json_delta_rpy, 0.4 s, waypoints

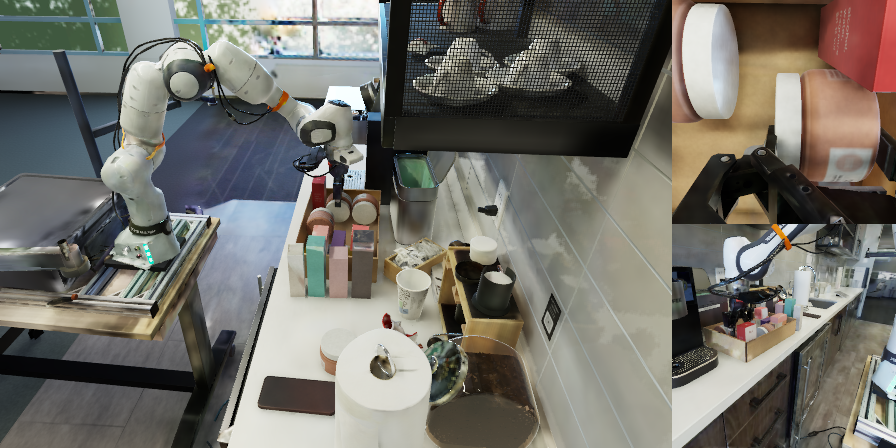R 582 205 81, 0 0 -100, -2 100 0, 70. Camera 729 -1108 862, -10 83 -55, 99 12 0

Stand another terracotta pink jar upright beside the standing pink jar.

{"arm": {"position": {"x": -3.2, "y": -18.2, "z": 115.7}, "rotation": {"roll": -1.9, "pitch": -0.5, "yaw": 0.9}, "grip": 0.35}}
